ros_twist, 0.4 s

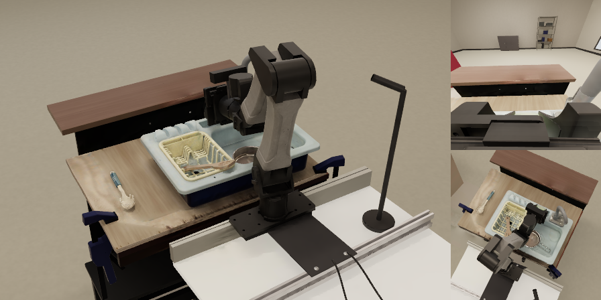R 353 -43 107, 97 -4 -24, -4 -100 -1, 50. Camera -832 593 911, 72 -40 -57, -49 -87 0

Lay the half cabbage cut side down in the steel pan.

twist: {linear: {x: -0.019, y: 0.001, z: 0.057}, angular: {x: -0.01, y: 0.14, z: 0.00}}
gripper: {position: 0.037}
